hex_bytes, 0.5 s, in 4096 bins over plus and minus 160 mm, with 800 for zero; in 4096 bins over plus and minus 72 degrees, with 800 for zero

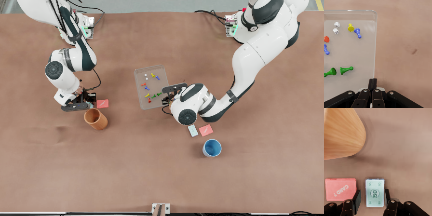R -416 1005 403, 1 100 0, -99 1 -11, 45. L 34 1008 442, -14 78 60, 97 0 23, 2. Camera 1037, -2 94 35, 100 2 0

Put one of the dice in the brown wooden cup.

58C26B72481581280D9A5800800800800800800FEC
